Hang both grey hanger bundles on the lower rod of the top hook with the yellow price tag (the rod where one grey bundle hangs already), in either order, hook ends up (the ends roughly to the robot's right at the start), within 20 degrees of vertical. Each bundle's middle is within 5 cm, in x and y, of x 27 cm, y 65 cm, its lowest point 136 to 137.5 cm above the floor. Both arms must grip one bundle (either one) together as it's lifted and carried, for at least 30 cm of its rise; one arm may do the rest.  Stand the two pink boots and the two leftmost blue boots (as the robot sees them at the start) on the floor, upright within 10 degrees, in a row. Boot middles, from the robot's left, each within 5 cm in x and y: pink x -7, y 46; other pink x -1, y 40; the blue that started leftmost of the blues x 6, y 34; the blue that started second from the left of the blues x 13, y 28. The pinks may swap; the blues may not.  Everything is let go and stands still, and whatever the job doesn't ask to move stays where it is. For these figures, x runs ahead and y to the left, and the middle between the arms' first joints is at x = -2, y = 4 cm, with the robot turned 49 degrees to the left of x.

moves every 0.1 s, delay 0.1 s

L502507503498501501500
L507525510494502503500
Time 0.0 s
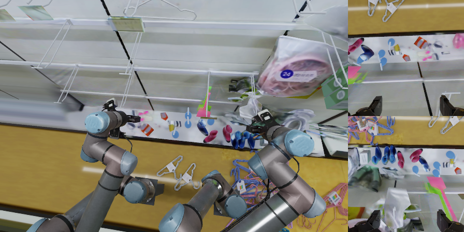C568 R590702312506588547401500513087 L427706334507589544401499517087

L514553519487504507500
L521586527478507510500
L525618529471509514500
L520601522475508512500
L518620516470509513500
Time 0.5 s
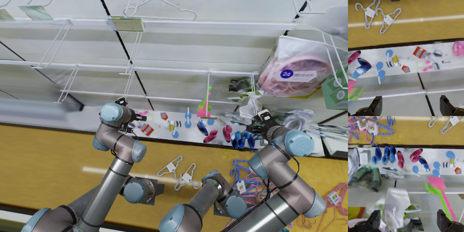C568 R590702312506588547401500513087 L432728341500596526403493524087

L515633506467510514500
L510608502473508511500
L507620492470509511500
L502623482468509511500
L498624474467509511500
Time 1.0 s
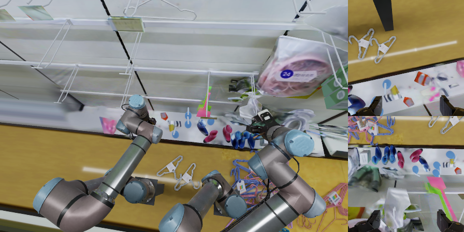C568 R590702312506588547401500513087 L435763342488599497407490535087

L495613470469508510500
L495588472476506508500
L495559479484504505500
L497534487490503503500
L498518493495502502500
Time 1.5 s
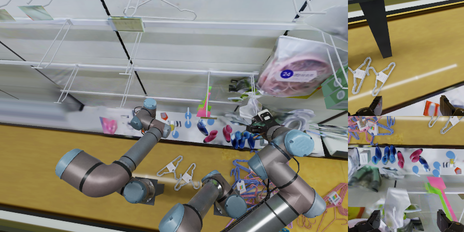C568 R590702312506588547401500513087 L434789335479594474410492543087

L499509496
L500504498
L500502499
hold
hold
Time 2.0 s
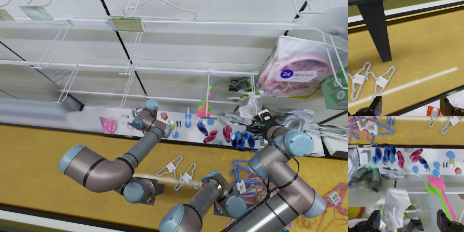C568 R590702312506588547401500513087 L434793334477593471411492545087

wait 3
L502502502
L507509506
L514520513501501499500
L524534520501503498500
L534550528502505497500
L543566533502506497500
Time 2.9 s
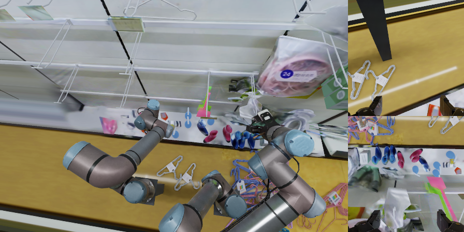C568 R590702312506588547401500513087 L438799337477593472411492546087

L552583535503508497500
L558599534503509496500
L563615530503510496500
L550592521502508497500
L550603515503509497500
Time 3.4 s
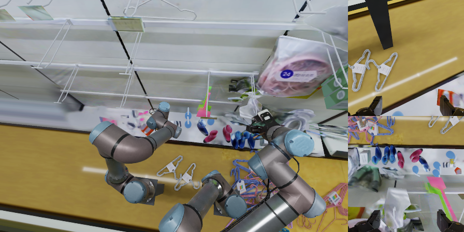C568 R590702312506588547401500513087 L452822346478595476415494553087

L550614507503509496500
L540593504502508497500
L541608496503509496500
L539621487503510496500
L530598487502508496500
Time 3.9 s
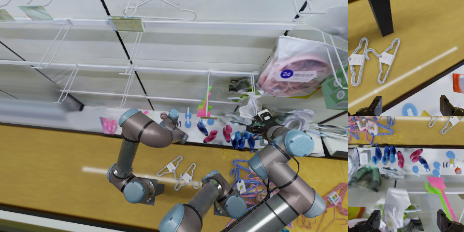C568 R590702312506588547401500513087 L467857348480596481421495561087

L529612478502509496500
L523622467502510495500
L517598471502508496500
L512609461502509496500
L504613451503510496500
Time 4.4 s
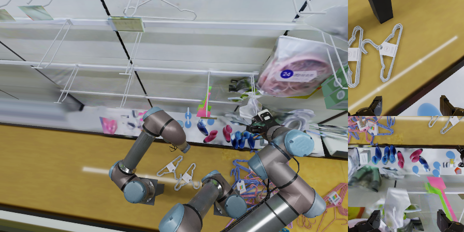C568 R590702312506588547401500513087 L474887342482597485426497567087

L496621440503511495500
L494596449502509496500
L485594443502509496500
L477590439502509496500
L469589434502510495500
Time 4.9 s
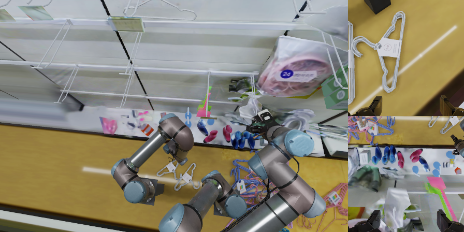C568 R590702312506588547401500513087 L473921325485598489434498575087

L462585431502510495500
L458576432502510495500
L457564437501509496500
L459551446501507497500
L465538456501506497500
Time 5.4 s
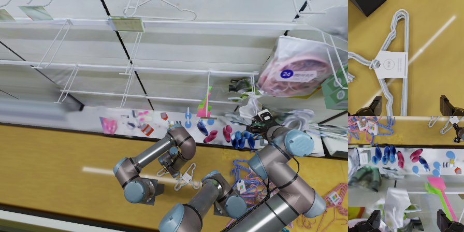C568 R590702312506588547401500513087 L461944305488599492441499581087

L473526468501504498500
L483516480
L490509489
L495505494
L498503497
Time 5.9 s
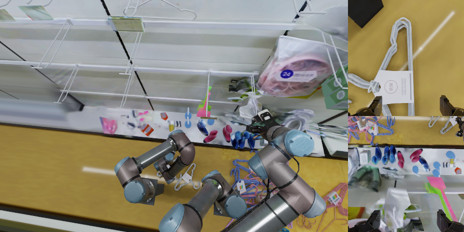C568 R590702312506588547401500513087 L454951298490599494444500583087

L500502499
hold
hold
hold
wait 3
L495503497498500502460
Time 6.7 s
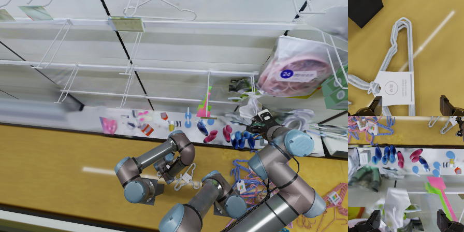C568 R590702312506588547401500513087 L454951298490599494444500583087

L491506495497500503460
L486509492496499505460
L486510492496499505490
L484511491496499506465
L483512491496499506481
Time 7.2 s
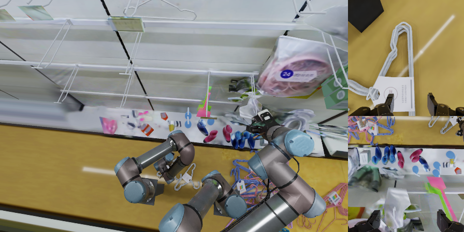C568 R590702312506588547401500513087 L451953296486599490444500583047

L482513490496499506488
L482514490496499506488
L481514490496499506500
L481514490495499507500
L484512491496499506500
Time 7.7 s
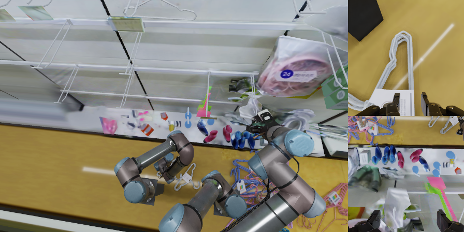C568 R590702312506588547401500513087 L447957293481597486443500582035

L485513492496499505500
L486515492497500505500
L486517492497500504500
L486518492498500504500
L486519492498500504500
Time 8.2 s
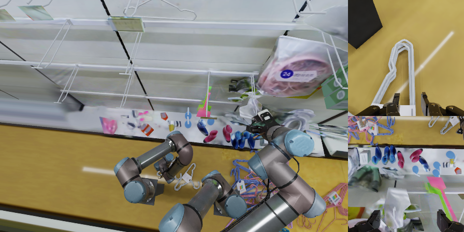C568 R590702312506588547401500513087 L442962290475595482442500582035

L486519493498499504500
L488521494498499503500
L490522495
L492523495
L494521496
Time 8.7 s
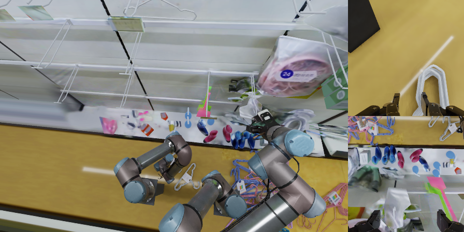C568 R590702312506588547401500513087 L439967289473594481442500581035

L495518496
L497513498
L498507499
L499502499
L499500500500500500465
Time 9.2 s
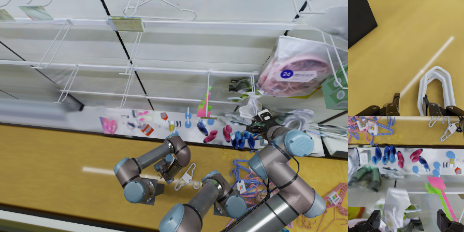C568 R590702312506588547401500513087 L438972288472594480442500581035

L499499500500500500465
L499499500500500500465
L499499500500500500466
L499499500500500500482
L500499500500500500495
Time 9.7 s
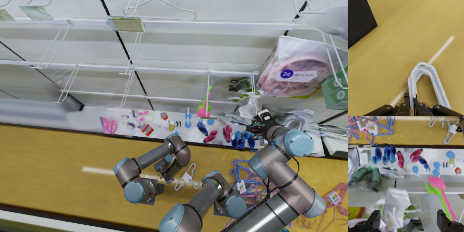C568 R590702312506588547401500513087 L437972288472594480442500581005

L500499500500500500495
L500499500500500500495
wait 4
L501490502
L501480504
L504459509501499500495
L507442513501498501495
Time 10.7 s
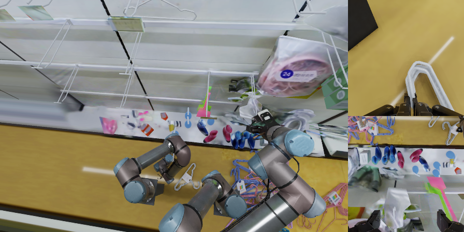C568 R590702312506588547401500513087 L438969288472594480442500581005

L512427517502495501495
L516418520503492502495
L519413521504490502495
L515432516504492502495
L516431517505491502495
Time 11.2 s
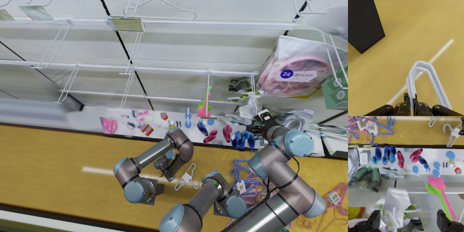C568 R590702312506588547401500513087 L442946294472594481436497577005

L517429517505491501495
L519422519506490501495
L520416521506489501495
L521412522506489500495
L515432516505491500495
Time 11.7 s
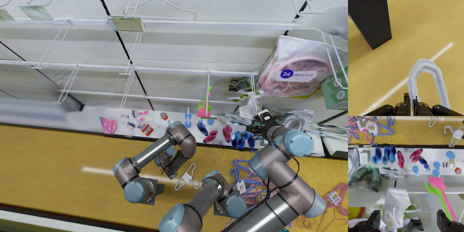C568 R590702312506588547401500513087 L447926299473595483430493571005

L515430517505491500495
L515429517506490500495
L516421519507489499495
L517415520507488499495
L516411521508487498495
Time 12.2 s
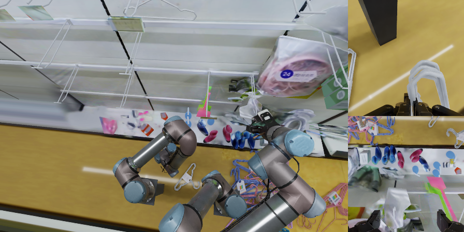C568 R590702312506588547401500513087 L453904304475596486423489563005

L511431516506490498495
L511430517506490498495
L510428518507489497495
L511421520508488496495
L511414522509487495495
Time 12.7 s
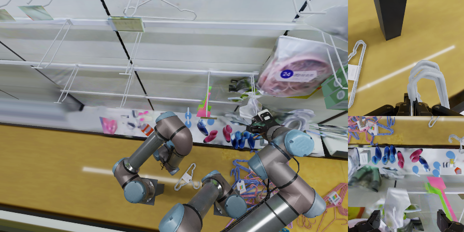C568 R590702312506588547401500513087 L457881310479597490416487553005

L510411523509486494495
L507431517507489495495
L506430518508489494495
L505428518508488494495
L505421521509487493495
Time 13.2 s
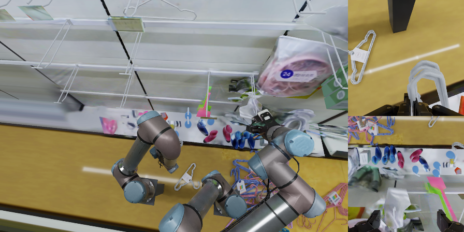C568 R590702312506588547401500513087 L460855317486599497409489539005

L505414523510485491495
L504410524511485490495
L503431518509488492495
L502430518509488492495
L501428518509488491495
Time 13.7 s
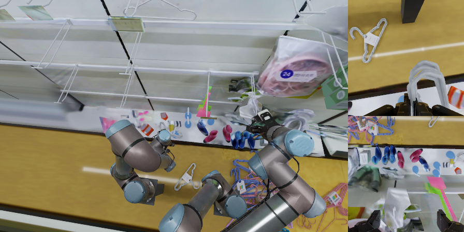C568 R590702312506588547401500513087 L462831323495600506403494525005

L501420520510487490495
L501413521512485489495
L500431516509488492495
L500429517510488491495
L500426517510488491495
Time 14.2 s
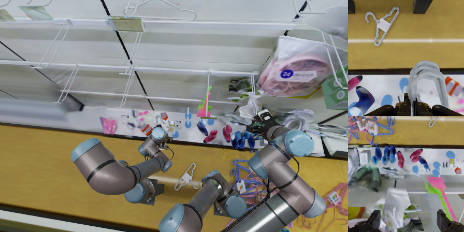C568 R590702312506588547401500513087 L462808329504599516401502512005

L499418518511487489495
L498411518512486488495
L498430514510489491495
L498428514510489491495
L497427513510489491495
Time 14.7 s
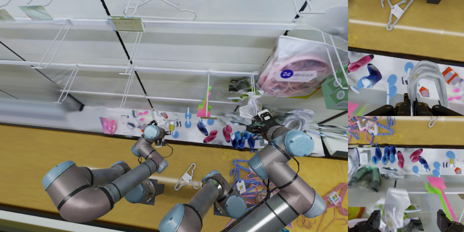C568 R590702312506588547401500513087 L462785334511596527401512500005

L497420514511488490495
L497425512510489490495
L497433510509490491495
L498453507506493494495
L498470504504495496495
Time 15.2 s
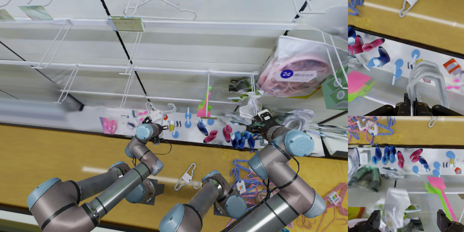C568 R590702312506588547401500513087 L462766337516591537403521491005

L499483503502497498495
L500491502
L500495501
L500497501
hold
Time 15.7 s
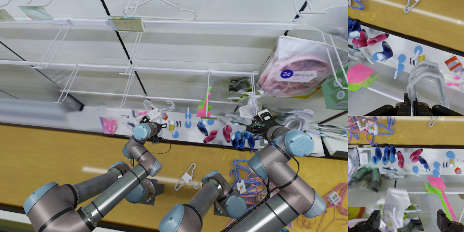C568 R590702312506588547401500513087 L461760338517590540404524489005

hold
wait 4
R499501501
R497502505499499499500
R493505511498498499500
R487509519497496498500
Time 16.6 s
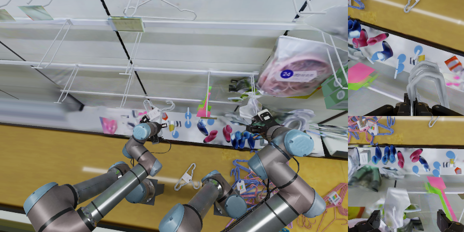C568 R590702312506588547401500513087 L461760338517590540404524488005

R480513527496495497500
R472517535495494495500
R462520543495493494500
R452523549496492493500
R439525555497492492500
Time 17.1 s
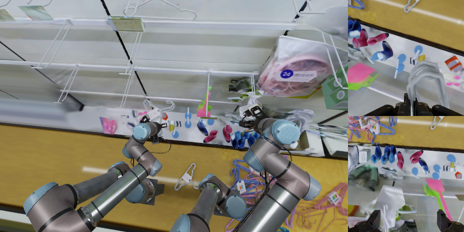C568 R584706321507590544400504507087 L461760338517590540404524489005

R426526558499491491500
R413527558501491490500
R400528555503491490500
R389528550506491490500
R380527542508492491500
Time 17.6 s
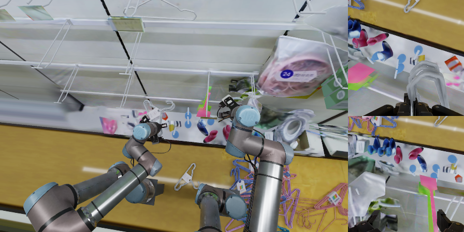C568 R559714340512589544401515497087 L461760338517590540404524489005

R406521529507494494500
R403520521508494495500
R402519514508494496500
R397519508509494497500
R397518502509494498500
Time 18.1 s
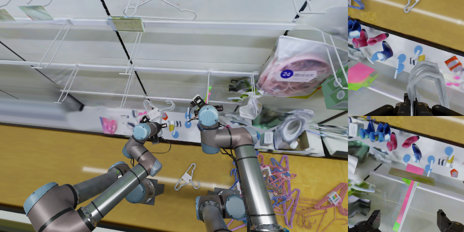C568 R531720348515585551403521492087 L461760338517590540404524489005

R405516497509494499500
R420514494508495499500
R441511493506497500500
R462508494504498500500
R478505496
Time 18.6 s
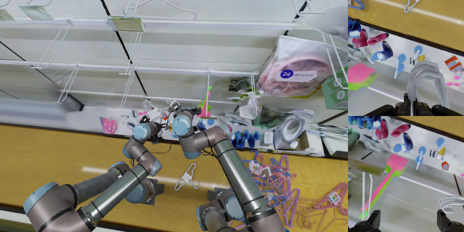C568 R505724348513580559403524489087 L461760338517590540404524488005

R488503498
R494502499
R497501500
hold
hold
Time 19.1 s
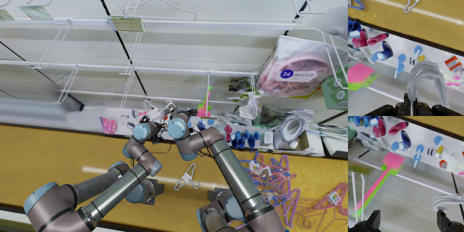C568 R501725347512579560403524489087 L461760338517590540404524488005

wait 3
R500500502
R497500507498500499500
R493500514495499498500
R487501523491499497500
R482502532487498496500
R477504540484498495500
